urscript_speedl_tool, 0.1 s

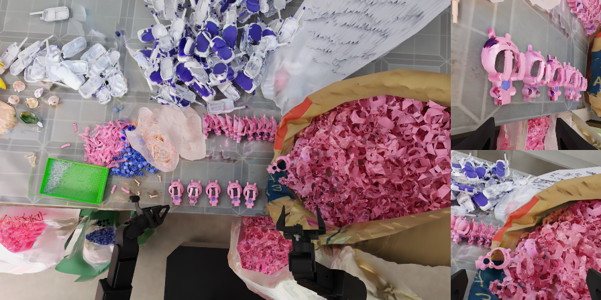R 235 1170 -32, 5 28 96, 96 -28 3, 99. L -238 1423 -36, 65 58 50, 65 -76 4, 51. Camera 1509, 0 99 13, 100 0 0

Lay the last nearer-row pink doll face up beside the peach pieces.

speedl(in_tool([0.000, 0.000, 0.000, 0.00, 0.00, 0.00]), a=5) # right
rq_move(3) # right
speedl(in_tool([0.009, 0.026, -0.026, 0.00, 0.03, 0.12]), a=5) # left
rq_move(123) # left
